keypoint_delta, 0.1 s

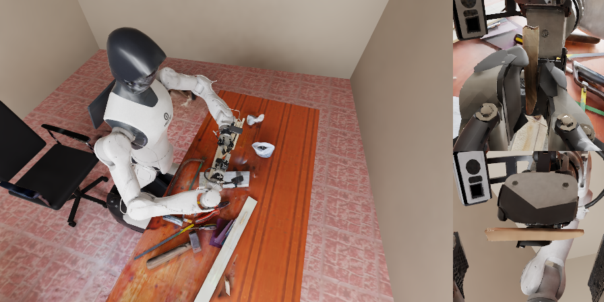R -4 968 717, 32 -11 94, -41 88 24, 87. L -4 964 739, -1 3 -100, -91 -42 -1, 7. Camera 1170, 0 79 62, 100 0 0

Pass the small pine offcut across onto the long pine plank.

R503500510484534509516464490 L500500500506503500494497500
